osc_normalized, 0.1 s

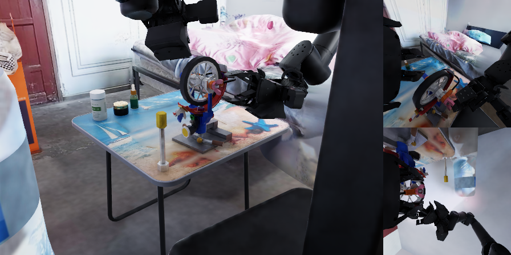R 255 -8 188, 39 91 15, -1 -15 99, 55. L 391 28 278, 37 -72 -58, -48 39 -79, 36. Camera -349 657 461, 69 -61 -40, -66 -75 0

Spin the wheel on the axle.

[-0.004, -0.007, 0.001, 0.000, 0.000, 0.000, -0.07, -0.006, 0.005, 0.003, 0.039, 0.062, 0.056, 0.31]
